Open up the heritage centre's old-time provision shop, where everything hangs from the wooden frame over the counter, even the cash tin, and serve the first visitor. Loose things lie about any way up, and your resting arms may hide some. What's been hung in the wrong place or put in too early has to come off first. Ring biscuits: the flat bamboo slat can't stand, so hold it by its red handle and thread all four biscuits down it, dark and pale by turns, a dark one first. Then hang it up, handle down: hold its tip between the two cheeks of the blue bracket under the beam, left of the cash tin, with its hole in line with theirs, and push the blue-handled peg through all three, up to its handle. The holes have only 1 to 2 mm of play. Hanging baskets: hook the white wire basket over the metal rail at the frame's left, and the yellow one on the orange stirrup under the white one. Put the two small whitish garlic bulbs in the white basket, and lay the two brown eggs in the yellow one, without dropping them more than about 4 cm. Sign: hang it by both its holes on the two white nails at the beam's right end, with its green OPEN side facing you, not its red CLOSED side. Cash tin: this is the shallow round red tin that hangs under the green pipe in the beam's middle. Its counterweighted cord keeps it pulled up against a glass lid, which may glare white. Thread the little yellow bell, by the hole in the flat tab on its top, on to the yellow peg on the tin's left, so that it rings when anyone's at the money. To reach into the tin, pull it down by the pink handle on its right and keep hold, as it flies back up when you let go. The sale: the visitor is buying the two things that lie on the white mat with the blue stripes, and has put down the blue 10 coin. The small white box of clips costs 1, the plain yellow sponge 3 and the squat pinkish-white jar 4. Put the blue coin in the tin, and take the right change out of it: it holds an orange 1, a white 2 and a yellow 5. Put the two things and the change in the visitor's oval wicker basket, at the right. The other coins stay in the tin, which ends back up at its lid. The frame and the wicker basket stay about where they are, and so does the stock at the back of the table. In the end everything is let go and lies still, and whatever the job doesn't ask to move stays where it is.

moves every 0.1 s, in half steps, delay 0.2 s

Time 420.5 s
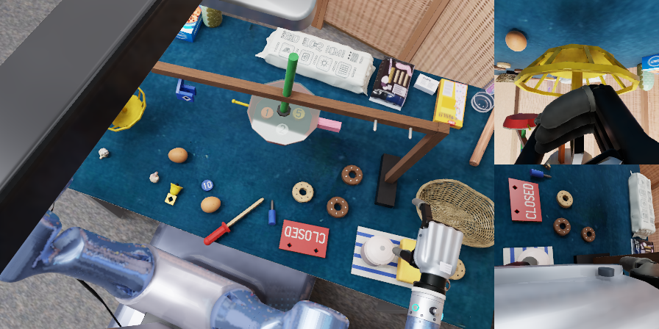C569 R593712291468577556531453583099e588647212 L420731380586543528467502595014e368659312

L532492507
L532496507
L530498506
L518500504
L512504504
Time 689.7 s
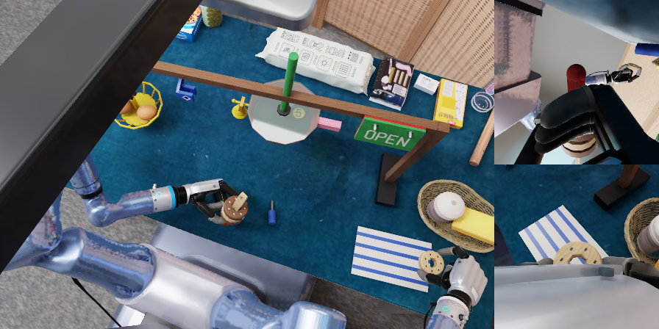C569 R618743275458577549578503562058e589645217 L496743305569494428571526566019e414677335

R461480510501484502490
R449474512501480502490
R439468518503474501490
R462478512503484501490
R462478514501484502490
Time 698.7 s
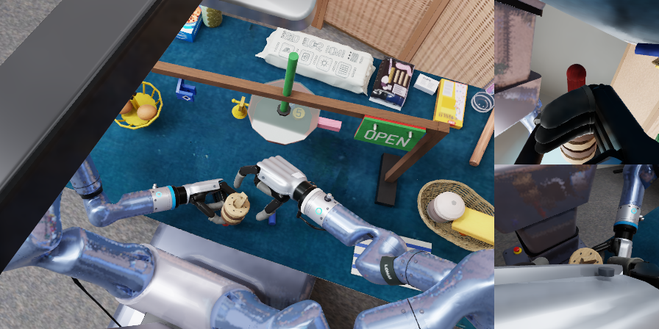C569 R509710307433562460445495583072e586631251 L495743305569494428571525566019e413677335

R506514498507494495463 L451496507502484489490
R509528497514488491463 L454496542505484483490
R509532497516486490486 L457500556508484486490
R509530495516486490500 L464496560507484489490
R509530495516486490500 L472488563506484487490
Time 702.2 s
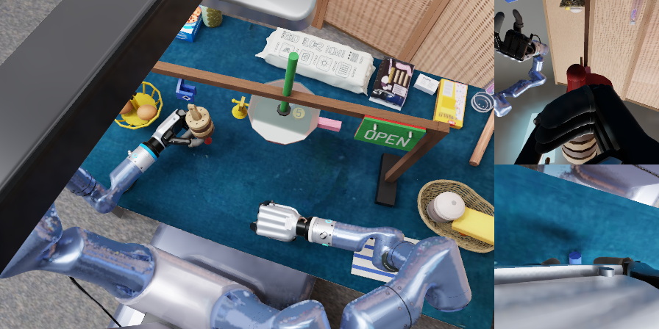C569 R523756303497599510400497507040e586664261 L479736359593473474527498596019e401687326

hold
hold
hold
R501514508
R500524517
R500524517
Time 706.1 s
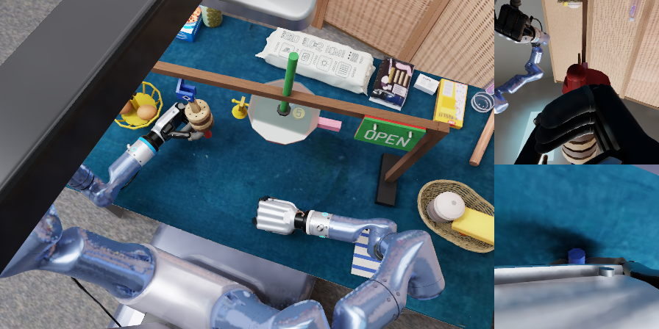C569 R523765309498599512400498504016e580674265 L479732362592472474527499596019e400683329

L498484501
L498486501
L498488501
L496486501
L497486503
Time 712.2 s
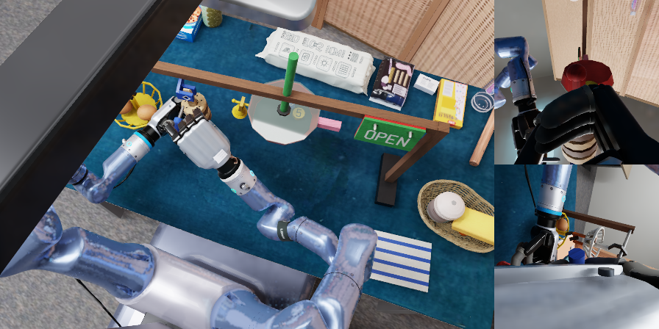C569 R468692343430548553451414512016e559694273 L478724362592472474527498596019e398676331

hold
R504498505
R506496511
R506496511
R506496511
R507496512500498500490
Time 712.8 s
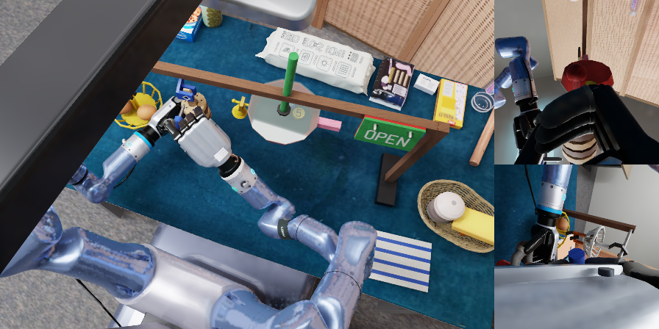C569 R469692344430548553451414512016e559693274 L478724362592472474527498596019e398676331

R506494511e498484518
R505494509e495486517
R500500506
R503500508
R503498508
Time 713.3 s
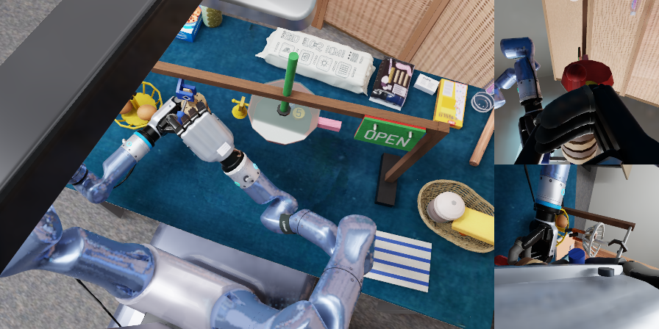C569 R470691346429548552451414512016e559691276 L478724362592472474527498596019e398676331

R501498508
R502498510
R501498508
R501498508e492490514
R501496508e491490516
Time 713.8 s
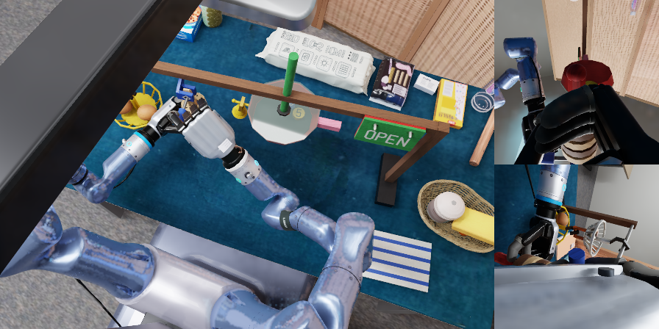C569 R471692348430548552450414512016e558690277 L478724362592472474527498596019e398676331

R503498509
R503498509
R503498509
R503498508
R503496509
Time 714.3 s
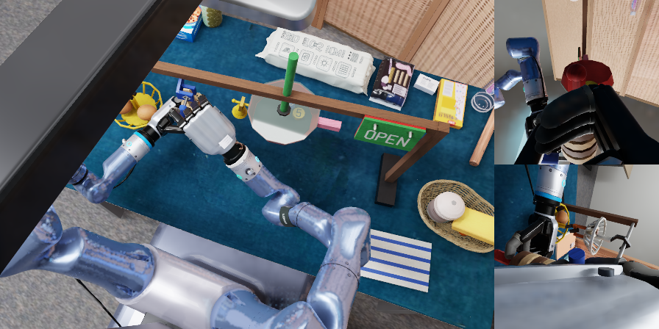C569 R471692350430548552450414512016e556689279 L478724362592472474527498596019e398676331

R503496509
R504496511
R504496511e490492512
R504496511e488492513
R503498509
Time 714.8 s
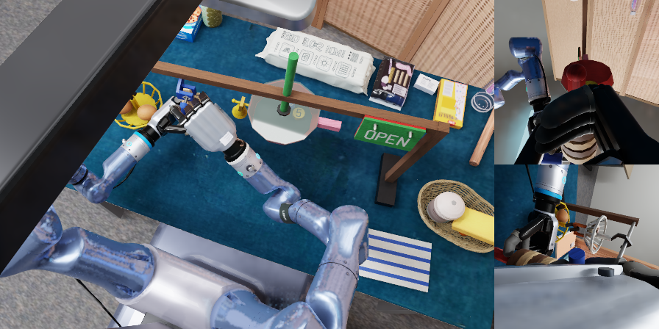C569 R471692352429548552450414512016e555688280 L478724362592472474527498596019e398676331

R504498511
R504498511
R502498510
R502498510
R503498508
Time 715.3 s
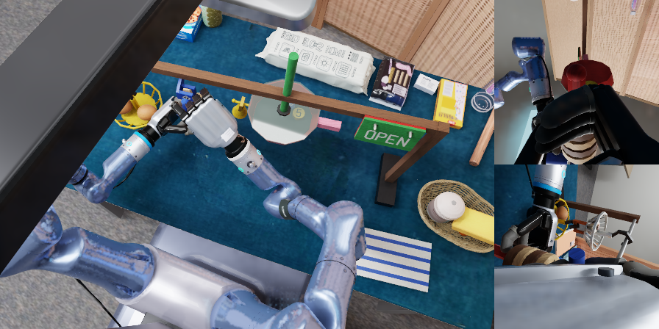C569 R472692354429548552450414512016e554687282 L478724362592472474527498596019e398676331

R502498506
R502498506
R500498506e491492510
R501498508e489492510
R503500508
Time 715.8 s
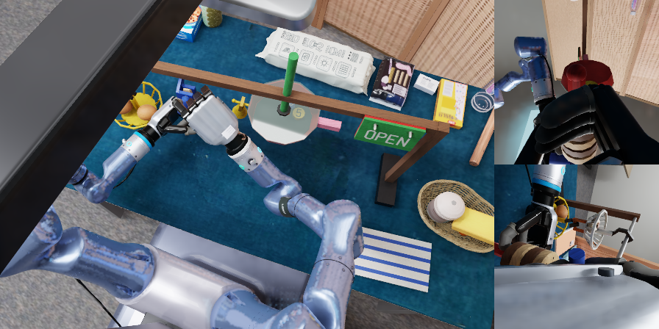C569 R472692355429548552450414512016e553687283 L478724362592472474527498596019e398676331

R500500500
hold
hold
hold
hold
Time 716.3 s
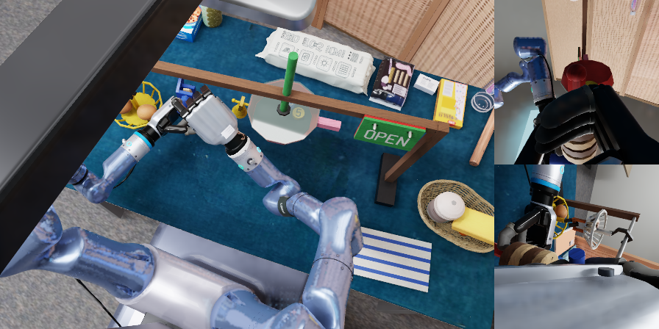C569 R472692356429548552451414512016e552686284 L478724362592472474527498596019e398676331

R500500500500498500529 L502500499500500500532
R501500502500498500529 L502500499500500500532
R500500500502500499516 L502500499500500500519
R497500499500500500505 L502500499500500500506
hold
hold
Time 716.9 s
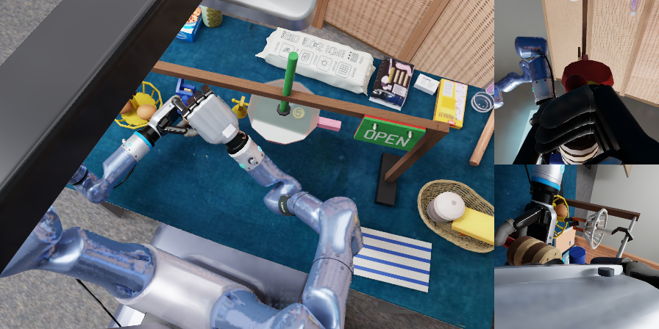C569 R472692356429548552451414511032e552686284 L478724362592472474527498596038e398677331

hold
R496500489 L492502501495486493500
R492502477 L484504502490472489500
R492504471 L480504499484466485500
R492504473 L480500499486466484500
R492502473 L480502499486466484500
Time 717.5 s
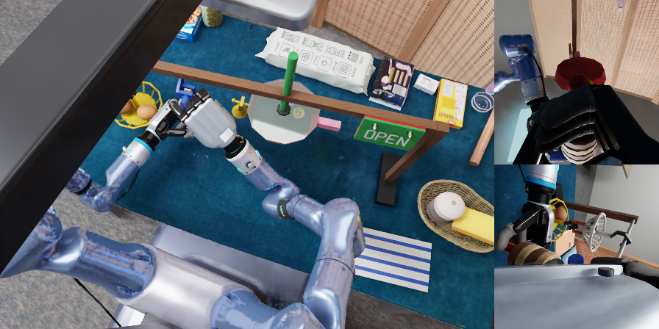C569 R471692354429547552451414512032e553686283 L476725363593468484517501598039e398680329

R490502474 L477502502486466484500
R490502474 L477502500486466484500
R492504473 L474502499486466484500
R493502475 L466508476495482491500
R492502479e501494504 L460512459504498499500
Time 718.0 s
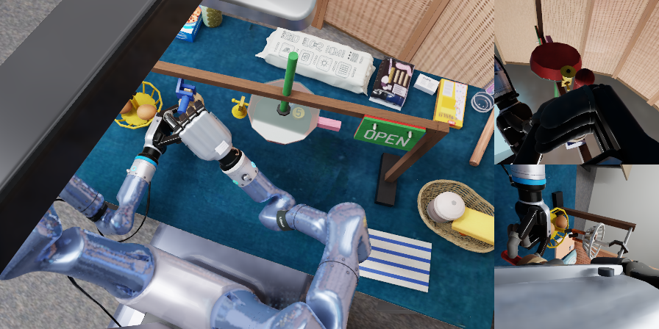C569 R469692346429548552451414512032e556687281 L471726363587455520485515598039e398692320

R494502483e500492506 L460518459506504504500
R496500489 L478512474
R497498492 L482510479503502503500
R499500492 L481506477503504503500
R499502492 L481510477503504503500
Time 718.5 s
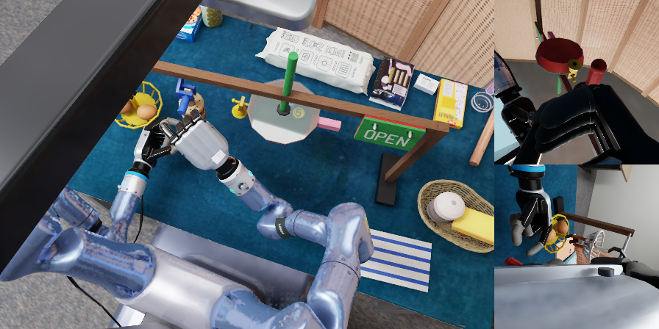C569 R467693342429548552451414512032e557687281 L464728356586453522483514597039e396696315

R497502492 L483506483
R498500494 L484506487503502503500
R498500494 L489504487
R498500494 L490504489e483502483
R498502494 L490504489503502501500e482502481
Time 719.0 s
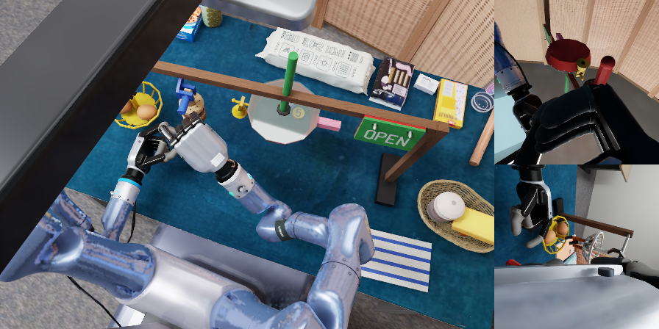C569 R467692340429548552451414512032e557687281 L460730351587454518485511598039e394697312

R499502496 L488506491
R499502496 L491504493
Re496494508 L494502494
Re496494508 L495500498
hold
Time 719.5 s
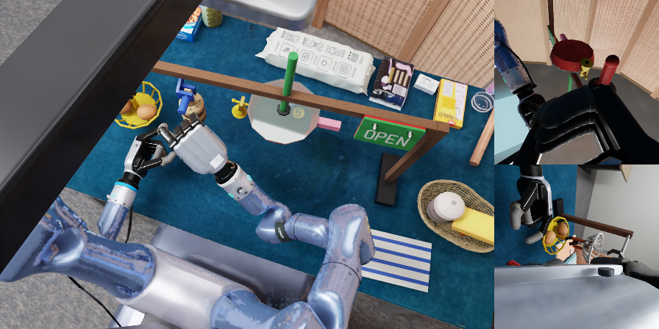C569 R466693339429548552451414512032e557687281 L458730348587454516487510599039e391697309

hold
hold
hold
hold
hold
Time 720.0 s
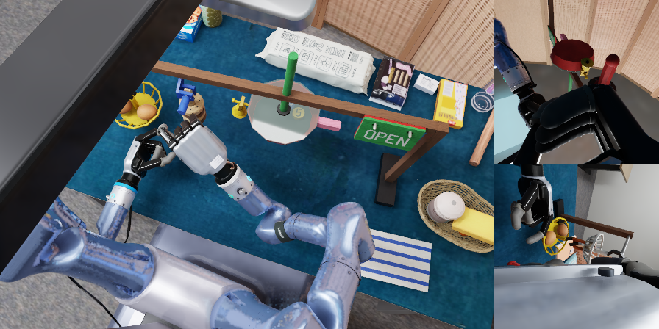C569 R466693339429548552451414512032e557686281 L458730348587454516487510599039e391697309

hold
hold
hold
hold
hold
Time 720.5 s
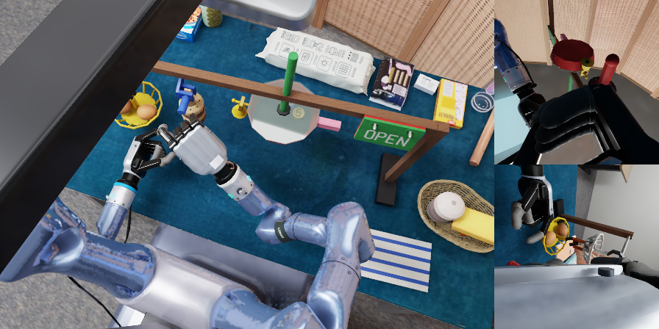C569 R466693339429548552451414512032e557686281 L458730348588454516487510599039e391697309

hold
hold
hold
hold
hold
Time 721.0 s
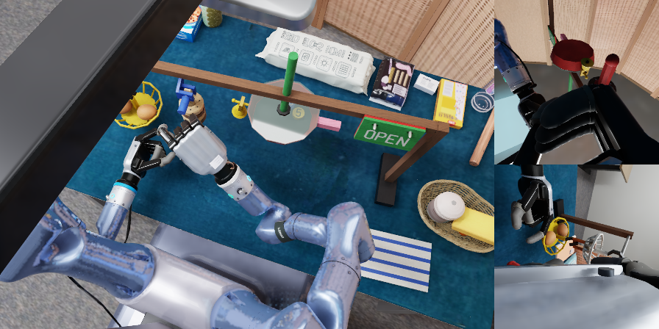C569 R466693339429548552451414512032e557686281 L458730348588454516487510599039e391697309

done
